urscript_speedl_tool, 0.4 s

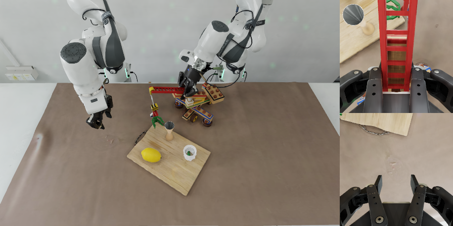R -261 678 450, 0 100 0, -34 0 -94, 56. L 58 699 615, -36 92 -16, -41 0 91, 32. Camera 897, 0 81 59, 100 -1 0

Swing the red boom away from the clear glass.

speedl(in_tool([0.000, 0.000, 0.000, 0.00, 0.00, 0.00]), a=5) # right
rq_move(92) # right
speedl(in_tool([0.001, 0.012, -0.001, -0.04, -0.01, 0.10]), a=5) # left
rq_move(254) # left
